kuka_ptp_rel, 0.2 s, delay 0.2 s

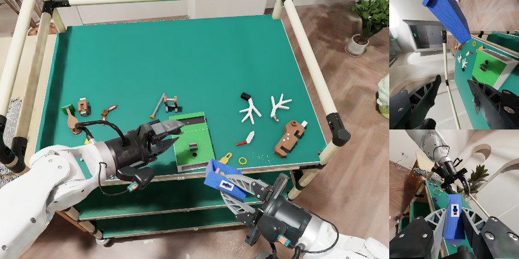R joints -110 -41 78 -123 -4 -8 13, 388 -75 171, 67 73 -16, 62 -44 65, 28. L joints 48 -44 -30 -89 42 -25 -5, 522 17 161, 47 -83 -30, -5 32 -95, 55. Camera 179 6 746, 51 -5 -86, -9 -100 1

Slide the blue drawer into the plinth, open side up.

R: PTP_REL {A1 0.71, A2 -1.29, A3 -2.73, A4 4.54, A5 -10.81, A6 -6.05, A7 -4.77}
R: GRIP(0.0)
L: PTP_REL {A1 -2.02, A2 -0.71, A3 0.74, A4 1.37, A5 7.02, A6 -3.53, A7 1.46}
L: GRIP(46.0)
